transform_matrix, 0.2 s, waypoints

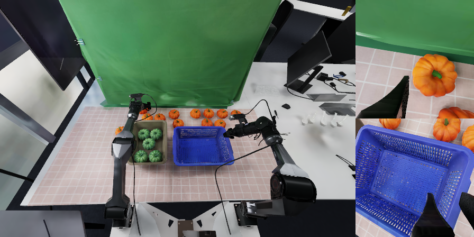R 353 -249 185, 33 39 -86, 36 -89 -26, 41. L 650 300 84, 66 9 -74, 16 -99 2, 94. Camera -68 57 852, 62 -3 -78, -1 -100 3
right matrix: 0.871 0.363 0.332 0.353 0.224 -0.893 0.389 -0.249 0.438 -0.265 -0.859 0.185; gripper: 0.041
left matrix: 0.731 0.157 0.665 0.650 0.129 -0.987 0.091 0.300 0.671 0.019 -0.742 0.084; gripper: 0.094

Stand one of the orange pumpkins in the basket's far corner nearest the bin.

right matrix: 0.935 0.176 0.308 0.388 0.023 -0.896 0.444 -0.304 0.354 -0.408 -0.841 0.171; gripper: 0.042
left matrix: 0.737 0.146 0.660 0.650 0.121 -0.989 0.085 0.300 0.665 0.017 -0.747 0.083; gripper: 0.095
